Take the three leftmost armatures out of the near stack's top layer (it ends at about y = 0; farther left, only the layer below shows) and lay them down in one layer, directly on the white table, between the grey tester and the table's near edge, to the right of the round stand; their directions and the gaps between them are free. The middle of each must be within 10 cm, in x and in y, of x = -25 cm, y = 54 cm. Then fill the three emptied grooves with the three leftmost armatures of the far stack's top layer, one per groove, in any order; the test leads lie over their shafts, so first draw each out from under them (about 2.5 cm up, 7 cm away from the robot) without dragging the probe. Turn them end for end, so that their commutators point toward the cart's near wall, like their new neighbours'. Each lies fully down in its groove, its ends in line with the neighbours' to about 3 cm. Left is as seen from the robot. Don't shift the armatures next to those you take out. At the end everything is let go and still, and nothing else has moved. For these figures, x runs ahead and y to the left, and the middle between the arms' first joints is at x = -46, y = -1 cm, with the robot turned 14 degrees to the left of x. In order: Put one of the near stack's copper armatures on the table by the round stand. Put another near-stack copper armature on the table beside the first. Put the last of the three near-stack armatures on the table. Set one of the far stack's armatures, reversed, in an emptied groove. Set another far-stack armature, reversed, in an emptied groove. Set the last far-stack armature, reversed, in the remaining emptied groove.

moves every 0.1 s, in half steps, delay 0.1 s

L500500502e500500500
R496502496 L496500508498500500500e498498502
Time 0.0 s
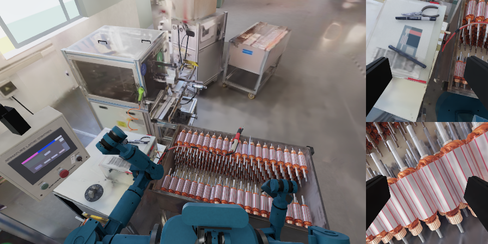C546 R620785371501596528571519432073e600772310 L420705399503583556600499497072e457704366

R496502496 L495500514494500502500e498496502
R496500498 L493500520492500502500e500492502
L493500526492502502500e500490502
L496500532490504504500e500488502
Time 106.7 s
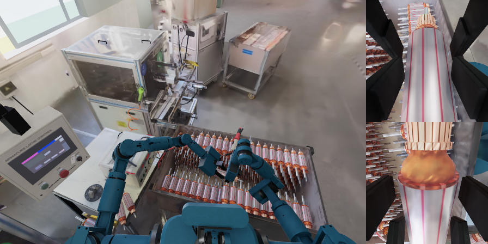C546 R555745381493600503462500407062e606724360 L549740383569567472462500407046e430670376

R502500500500500500460
R500500500500500500460
R500500500500498500460
R500500500500500500460
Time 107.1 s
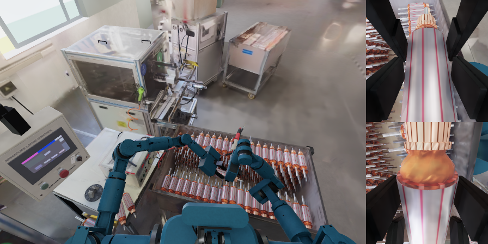C546 R555745381493600503463500407048e606724360 L549740383569567472462500407046e430670376

R500500500500500500460
R500500500500500500460
hold
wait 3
L500500500500500500514
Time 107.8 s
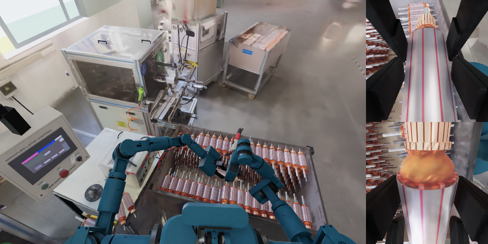C546 R555745381493600503463500407048e606724359 L549740383569567472462500407046e430670376

L500500500500500500507
hold
hold
hold
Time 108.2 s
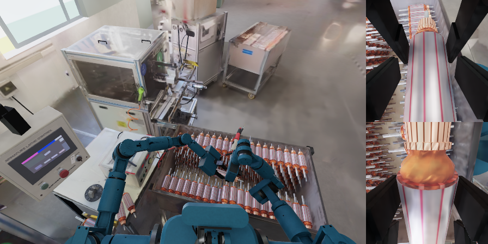C546 R556745380494600503463500407048e606724359 L550739383569567472462500407054e429669376

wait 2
L486480507
L475458513
L465436532
L462422544
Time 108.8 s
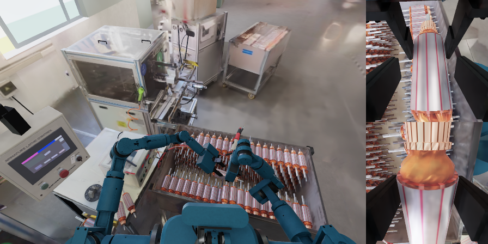C546 R556745380494600503463500407048e606724359 L545732386569567472462500407054e426665375

L466430546
L472442537
L487470519
L496492506
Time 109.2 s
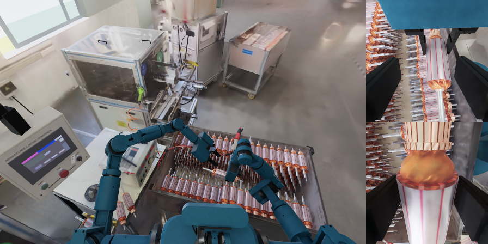C546 R556745380494600503463500407048e606724359 L539719394569567473463501407054e423660375

hold
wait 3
L501504516498494500500e502502500
L499516562498474502500e500500500
L491532615496452504500e498498500
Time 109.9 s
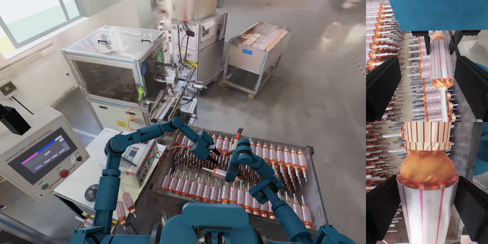C546 R556745380494600503463500407048e606724359 L539720397571567476468500405054e423660375

L473540657496436504500e496496500
L451540687498426504500e494494500
L427536692500424502500e494492500
L414526674502430500500e492494500
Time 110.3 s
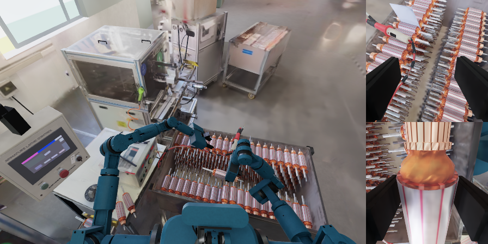C546 R556745380494600503463500407048e606724359 L530729437572568516524497403054e422659375

L418516638504444498500e494496500
L446508583504468498500e496498500
L477504529500488500500e500500500
L494502506
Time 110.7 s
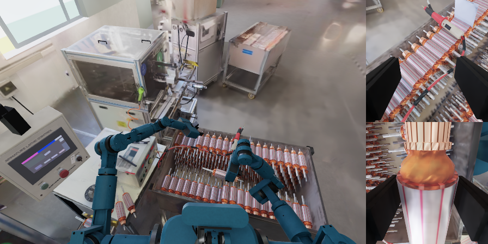C546 R556745380494600503463500407048e606724359 L519731456566567536549499413054e421658375

hold
hold
hold
R498504500498502498490e498500500
R492516500496510496490e492502498
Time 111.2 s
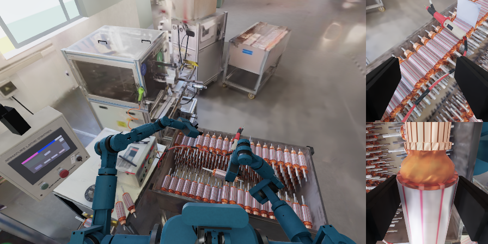C546 R556745380494600502462500407048e605724359 L518731457565567536550498413054e421658375

R482532499494520492490e486506497
R474546497491528488490e478508493
R470560495491536486490e472510491
R468572496491544482490e465512490
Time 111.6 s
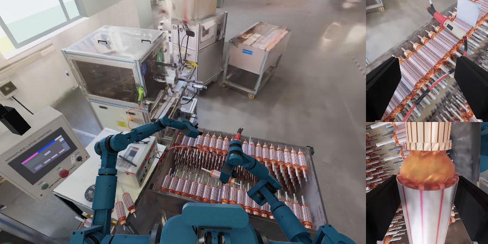C546 R551755380502600497443498418048e601725358 L518731457565567536550498413054e421658375

R468580496493548478490e459512488
R470588493497552474490e455512486
R476592493503556472490e453514482
R482592495507556472490e453514480
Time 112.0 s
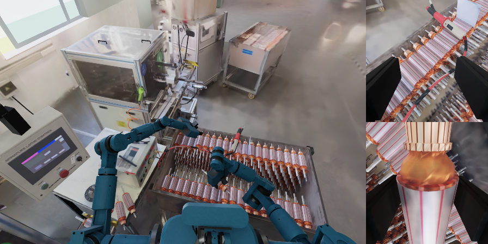C546 R545770380515599492418508443048e593727356 L518731457565567536550498413054e421658375

R488590495511554471490e453512480
R496586498517552471490e455512478
R502578502521550471490e455512478
R506568504523544475490e457510478
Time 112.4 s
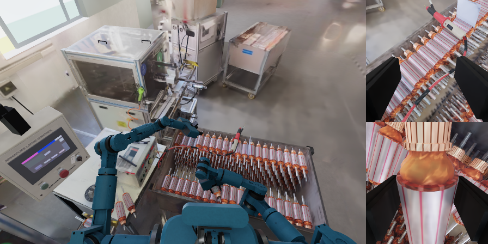C546 R543789380532594492406530482048e584730352 L518731457565567536550498413054e421658375

R508556506523538477490e463508480
R510546506521534481490e467506482
R508534508519526485490e473506485
R508524506516518489490e481504489
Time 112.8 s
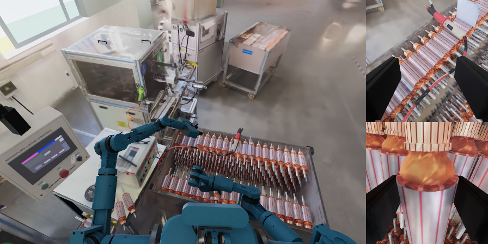C546 R545802381545589497413545517048e576732348 L518731457565567536550498413054e421658375

R504512504510510494490e490502492
R502504500e496500496
hold
hold
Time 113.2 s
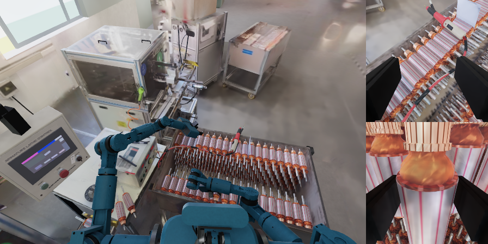C546 R545803382548588498415547522048e574732347 L518731457565567536550498413054e421658375

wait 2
R502502500
R504502498
R504502498
R502504498
R502504498
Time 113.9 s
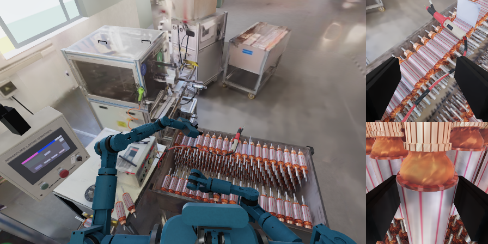C546 R546804381548588498415547522048e575733346 L518731457565567536550498413054e421658375

R502502498
R502502498498502500490
R502504498
R504504498
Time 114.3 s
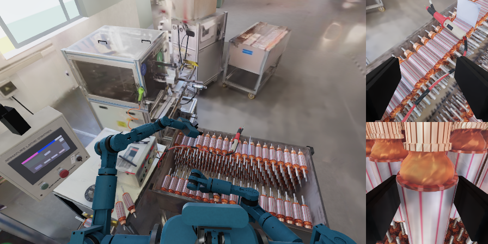C546 R547804381548588497415547523048e575733346 L518731457565567536550498413054e421658375

R502502498
R502502498
R502504498e506494508
R502504498e506494508
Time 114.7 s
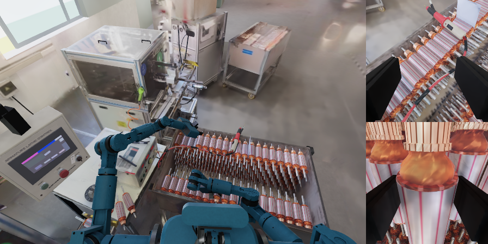C546 R546805380547588497415547523048e576733347 L518731457565567536550498413054e421658375

R506502500
hold
R502502498
R502502498
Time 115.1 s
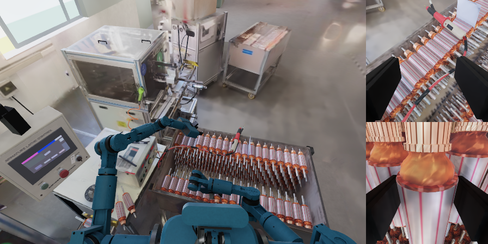C546 R547805380548588497415547523048e577733347 L518731457565567536550498413054e421658375

R502504496
R504504496
R502504498
R502504500
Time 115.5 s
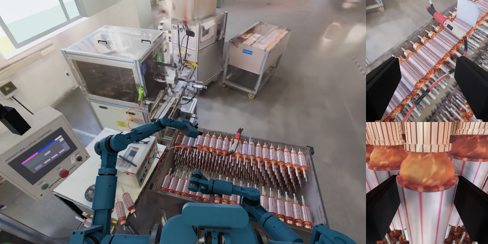C546 R547806379548588497415547523048e577734347 L518731457565567536550498413054e421658375

R502504500498502500490
R504504498
R504504498
hold
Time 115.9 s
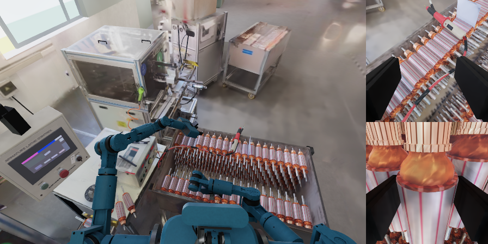C546 R548806379548588497415547523048e577734347 L518731457565567536550498413054e421658375

hold
R502504500
R502506500
R500500500
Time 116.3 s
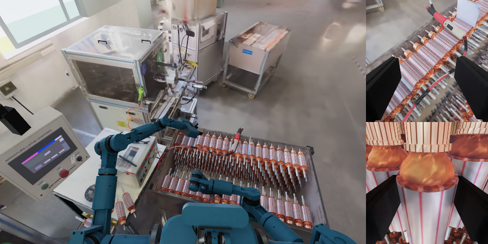C546 R547806379547588497415547523048e577734347 L518731457565567536550498413054e421658375

R500500500
R498502500
hold
R496500500
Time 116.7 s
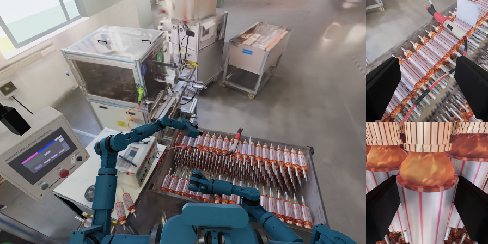C546 R547807379548588497415547523048e577734347 L518731457565567536550498413054e421658375

hold
R500500500500500500514
R500500500500500500505
hold
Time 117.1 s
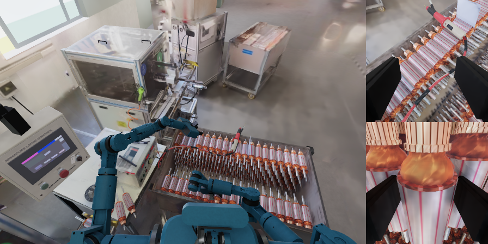C546 R547807379548588497415547523053e577733347 L518731457565567536550498413054e421658375

hold
hold
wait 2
R490480502
R480460505
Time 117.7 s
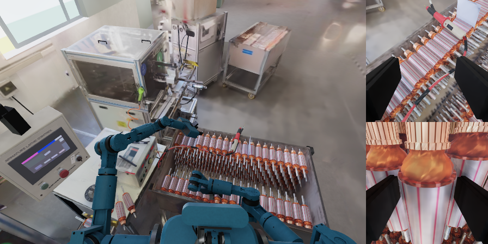C546 R547805380548587496415548524053e576732348 L518731457565567536550498413054e421658375

R484432507500496502509
R494414504500492502509
R506406502498490504500
R516402501498490504500
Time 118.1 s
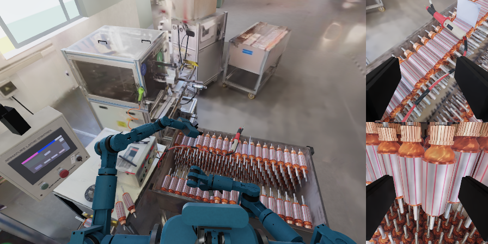C546 R545789380547588498413547518061e578727351 L518731457565567536550498413054e421658375

R520402501498490504500
R518404501498490506500
R514420501500490504500
R512436501500492502500e508486510
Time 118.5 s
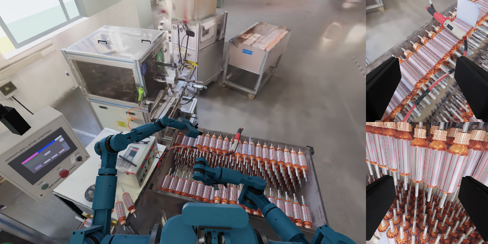C546 R549771379545589500411544512061e583722356 L518731457565567536550498413054e421658375

R506466500e500498502
R500492500
hold
hold
